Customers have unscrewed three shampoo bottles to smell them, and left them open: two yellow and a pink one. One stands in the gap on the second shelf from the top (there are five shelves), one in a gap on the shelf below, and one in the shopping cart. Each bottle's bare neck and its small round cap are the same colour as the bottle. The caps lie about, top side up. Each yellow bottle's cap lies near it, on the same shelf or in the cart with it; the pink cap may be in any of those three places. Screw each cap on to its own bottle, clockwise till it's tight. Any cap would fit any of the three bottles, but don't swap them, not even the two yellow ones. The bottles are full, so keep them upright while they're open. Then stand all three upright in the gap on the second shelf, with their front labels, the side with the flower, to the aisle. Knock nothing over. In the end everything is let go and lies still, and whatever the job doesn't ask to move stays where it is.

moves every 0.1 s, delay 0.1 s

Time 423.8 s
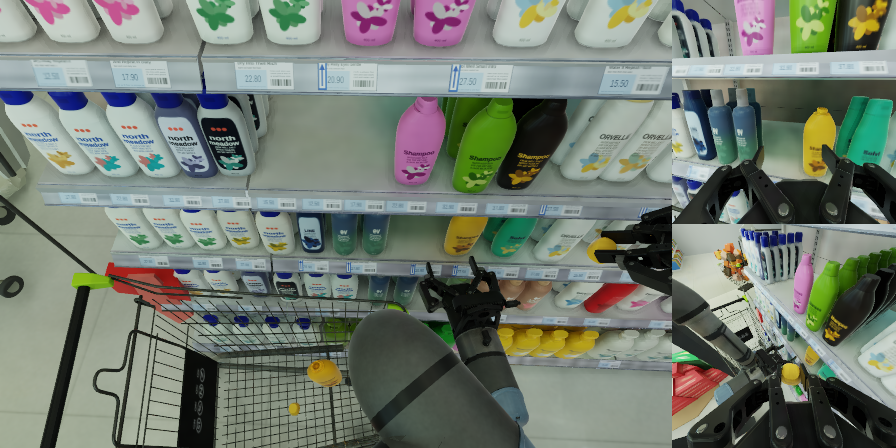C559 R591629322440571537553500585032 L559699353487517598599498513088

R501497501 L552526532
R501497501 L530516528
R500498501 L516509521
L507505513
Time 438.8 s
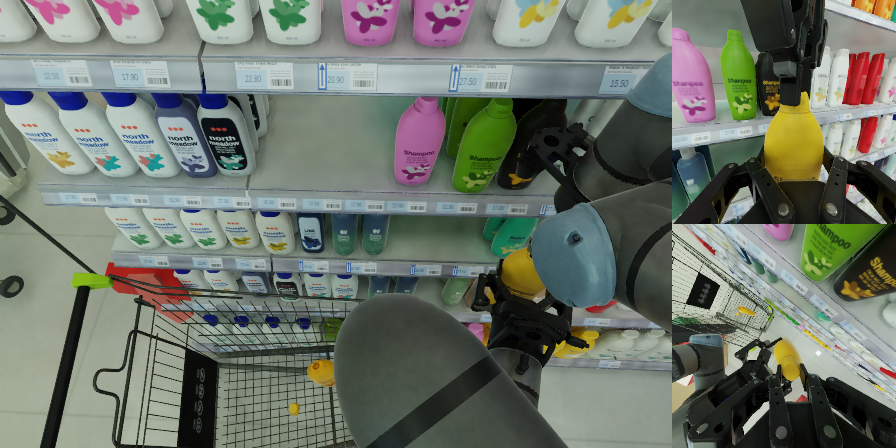C559 R577642326499600500582501558031 L579662331537517591593498463079

R500500499500513500490
R500500499500508500490
R500500499500504500490
hold
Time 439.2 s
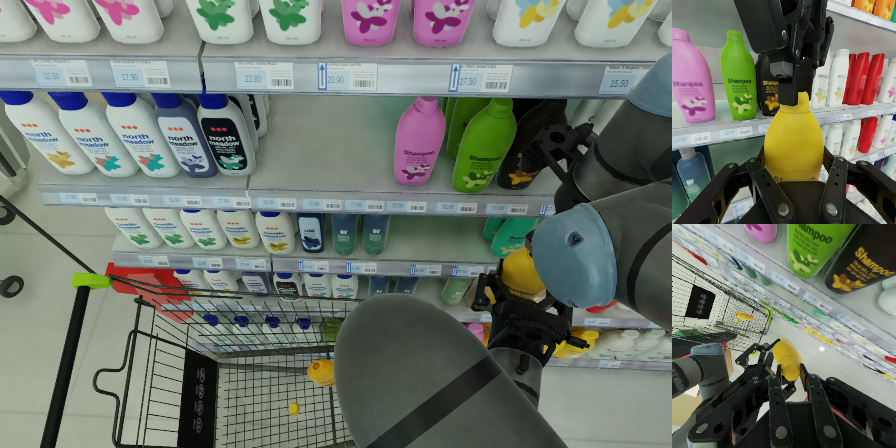C559 R577642326499600500588500548032 L579661331537517591593498463079

hold
hold
R500501500500500500522
R500501500500500500522
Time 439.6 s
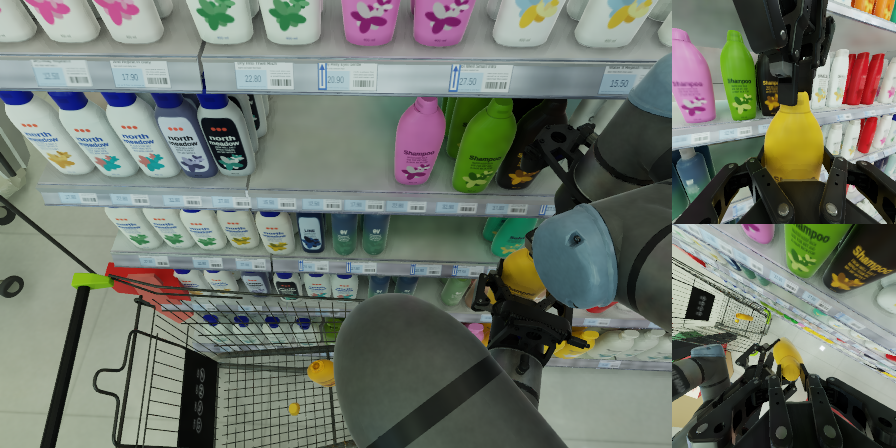C559 R577642326499600500588500547032 L579661330537517591593498463079

R500501500499500500522
R500500500499500500522
R502483500499500500521
R504465500500499500507
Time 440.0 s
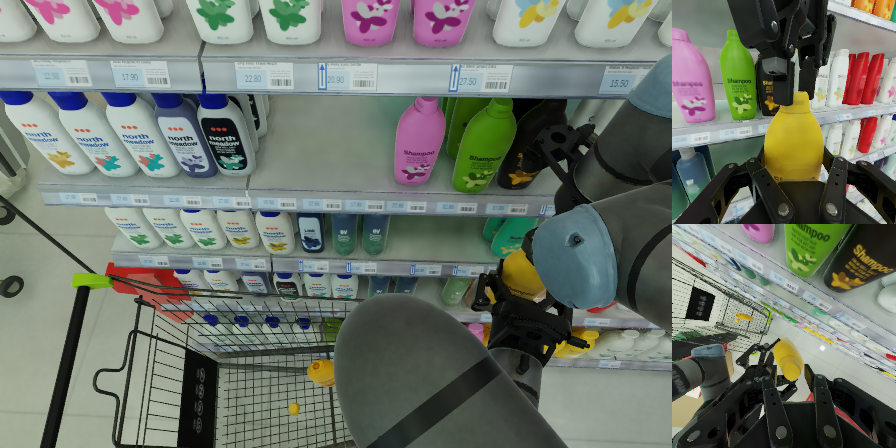C559 R577642326499600500588501547046 L579661330537517591593498463079

R527459500500484500500
R550458499501468500500
R553467490501457500500 L485493506499498500490
R550475482501451500500 L469486512
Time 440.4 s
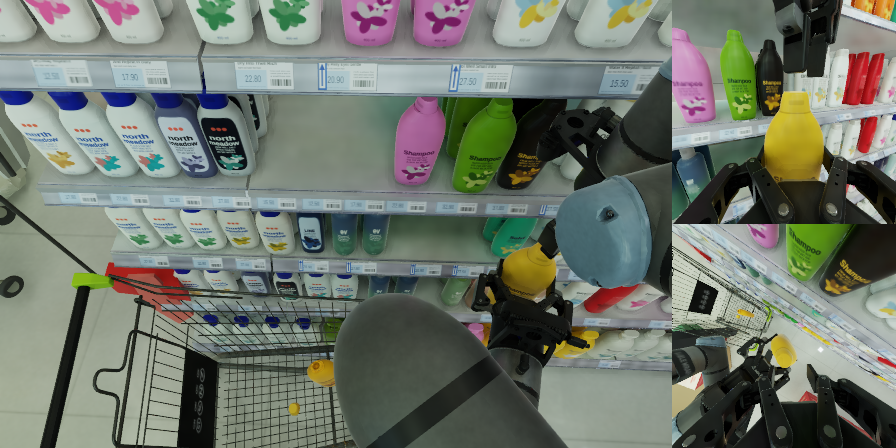C559 R582634326499600499583501556053 L579662330537517591593498463079

R535484483501461500500 L447475520500495500490
R522490486500473500500 L430465526500494500490
R512496491500485500500 L417460530500493500490
R506498495500493500500 L410456532500492500490
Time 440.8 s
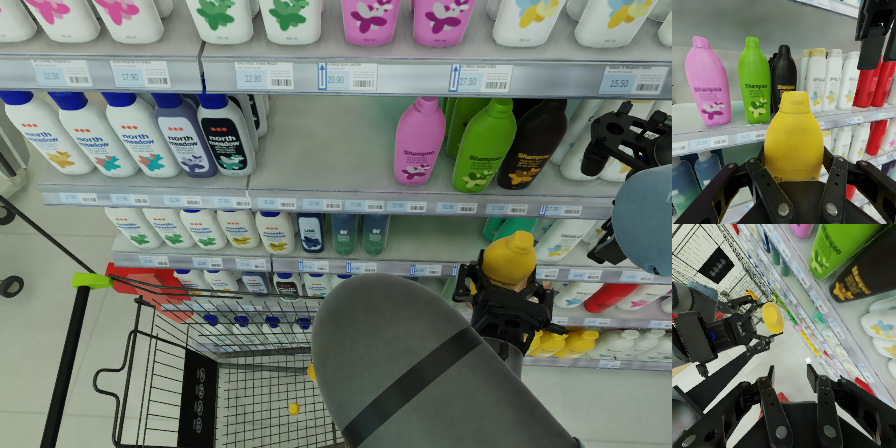C559 R591629323499600500561501579053 L571658334534518592594498465079

R503499497500497500500 L406455533500492500490
R502500498 L404454533500492500490
L403454533500492501490
L403454533500492501490
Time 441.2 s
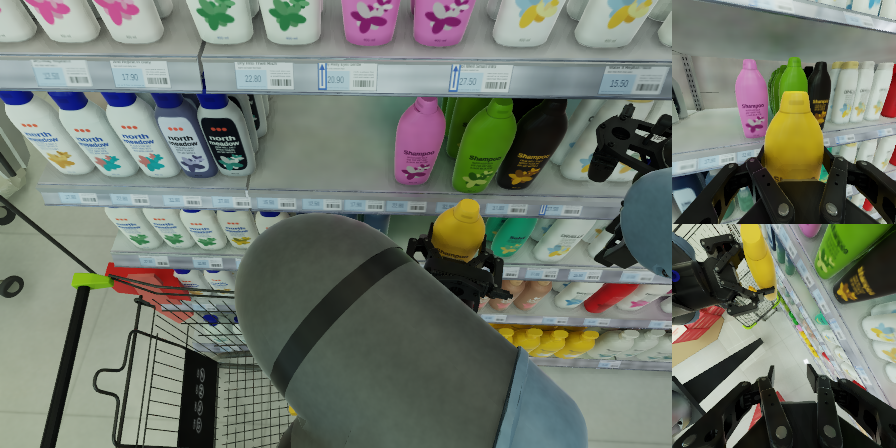C559 R592628322499600500556501583053 L549648341528518594596498472079

L403454534500492501490
L403454535500492501490
L415460541500493500490
L427466548500493500490
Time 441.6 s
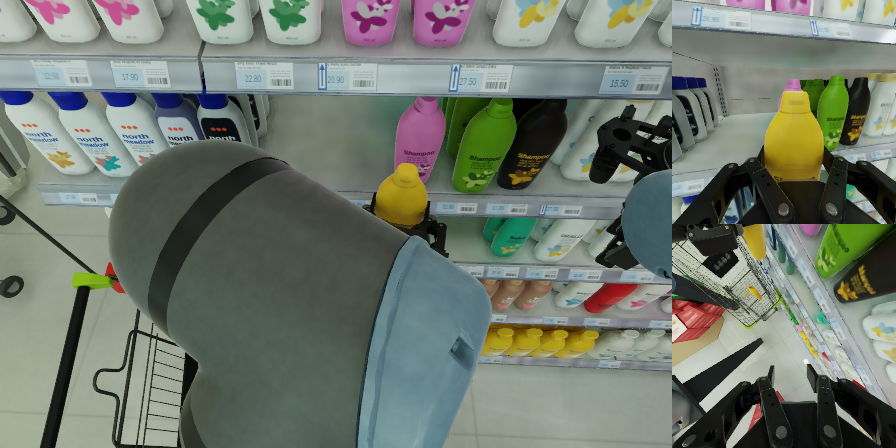C559 R592629321499600500555501583053 L523636351521519596598499479079

L448477555500495500490
L466486561500497500490
L481493566
L491498569
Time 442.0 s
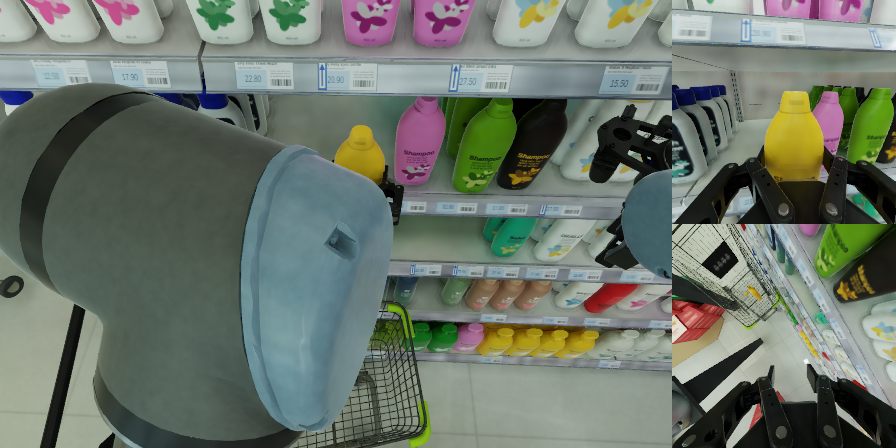C559 R592629321499600500556501583053 L509630363517519597599499483079

L496500566
L499504562
L500503546
L500502530
